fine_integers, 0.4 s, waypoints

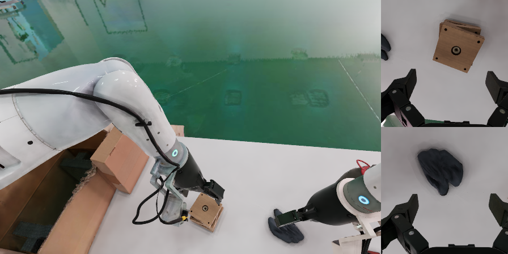R 425 -139 99, 6 21 -98, -39 90 17, 95. L 419 112 148, 5 -19 -98, 7 98 -19, 95. Camera 215 31 712, 61 24 -75, 24 -96 -12
42480,-13863,9852,-5997,29701,2925,9460,41913,11246,14823,998,30662,-2981,9460

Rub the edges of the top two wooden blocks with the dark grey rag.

43159,-13751,4610,-10993,29228,44,9460,41869,10998,10124,5503,30727,-26,9460
